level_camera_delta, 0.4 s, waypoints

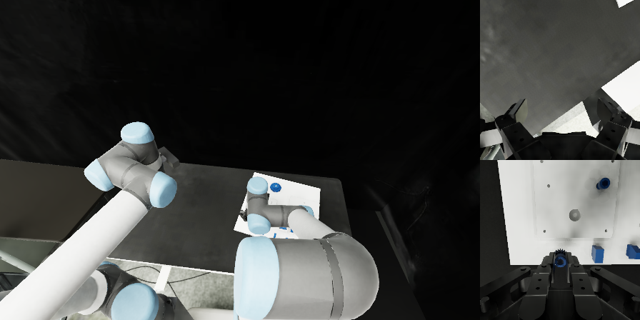R 83 905 482, 0 100 -1, 95 -1 -30, 13. L -273 657 472, 0 100 3, 71 2 -70, 85. Camera 964, 2 71 70, 100 -3 0

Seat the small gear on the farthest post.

R500482500500500500487 L500500500
